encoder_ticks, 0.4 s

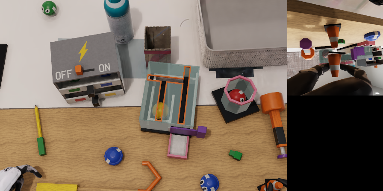R joints -5 -64 34 -5 -117 14 -60, 314 -234 77, 79 41 -45, -41 91 10, 15, tips -16 97 167, -15 138 176, -33 104 137, -39 104 115, -53 104 115. L joints 9 48 2 -22 11 17 -30, 306 309 36, -2 -82 -57, 100 -2 -1, 42, tips 42 102 150, 42 168 146, 50 117 107, 63 116 91, 86 113 82. Camera 192 -1 876, 38 6 -92, 2 -100 -6
1994,1325,2429,1987,719,2202,1371,15,-16,97,167,-15,138,176,-33,104,137,-39,104,115,-53,104,115,2150,2599,2071,1798,2173,2241,1707,42,42,102,150,42,168,146,50,117,107,63,116,91,86,113,82

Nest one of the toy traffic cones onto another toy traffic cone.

1994,1343,2431,2006,707,2204,1363,0,-16,96,167,-15,138,176,-33,104,137,-39,104,115,-53,104,115,2150,2599,2071,1799,2174,2240,1707,40,42,102,150,42,168,146,50,117,107,63,116,91,86,113,82
